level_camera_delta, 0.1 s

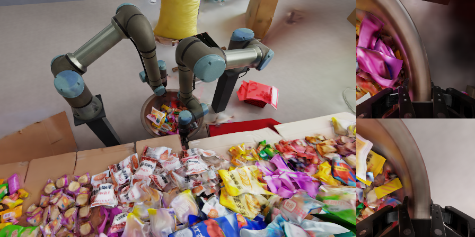R -121 1171 949, 0 100 0, -35 0 94, 42. L 39 1169 540, 0 100 1, 35 1 -94, 41. Camera 833, 0 86 52, 100 0 0

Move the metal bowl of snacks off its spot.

R490498511500500500459 L486499510500500500461
